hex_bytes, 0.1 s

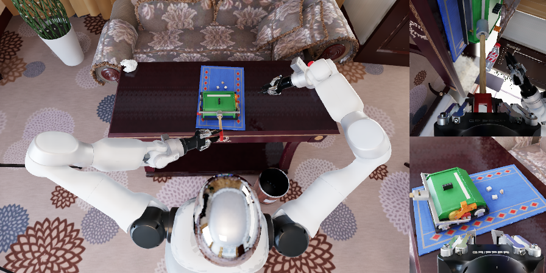R 277 912 721, -61 74 27, 41 0 91, 29. L 71 911 485, 87 22 44, 0 -90 44, 30. Camera 1054, 0 89 46, 100 -1 0

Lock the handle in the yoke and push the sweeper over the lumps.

800800800800800800B8F81D80B7EE81F7EC80CFFF
